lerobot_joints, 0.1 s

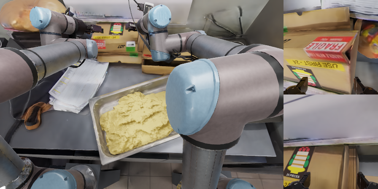R joints 103 -57 91 -167 -78 196, 744 70 189, 59 35 -73, 15 -93 -33, 87. L joints 87 -63 102 -169 -110 -1, 737 296 189, 60 -37 -71, 24 93 -28, 86. Camera 81 2 769, 43 4 -90, 4 -100 -3
{"right_j1.pos": 102.8, "right_j2.pos": -56.7, "right_j3.pos": 91.2, "right_j4.pos": -166.9, "right_j5.pos": -78.3, "right_j6.pos": 195.8, "right_grip.pos": 100, "left_j1.pos": 87.3, "left_j2.pos": -63.1, "left_j3.pos": 102.1, "left_j4.pos": -169.4, "left_j5.pos": -110.0, "left_j6.pos": -1.3, "left_grip.pos": 98}

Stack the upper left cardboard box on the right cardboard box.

{"right_j1.pos": 104.5, "right_j2.pos": -55.8, "right_j3.pos": 90.8, "right_j4.pos": -168.9, "right_j5.pos": -77.9, "right_j6.pos": 192.0, "right_grip.pos": 100, "left_j1.pos": 87.3, "left_j2.pos": -63.1, "left_j3.pos": 102.1, "left_j4.pos": -169.4, "left_j5.pos": -110.0, "left_j6.pos": -1.3, "left_grip.pos": 97}
